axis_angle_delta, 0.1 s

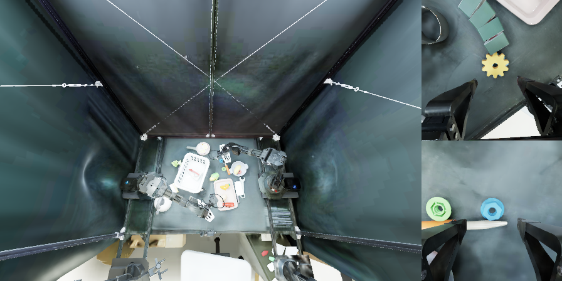R 207 -96 52, -6 17 -98, 96 26 -1, 57. L -181 47 75, 9 -8 -99, -71 -71 -1, 60. Camera -231 25 1269, 44 -2 -90, -1 -100 2

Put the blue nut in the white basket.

right position: -0.3 0.8 -0.6; rotation: 0.04 -0.68 0.73 0.6; gripper: 5.6
left rotation: 0.31 0.31 -0.90 0.1
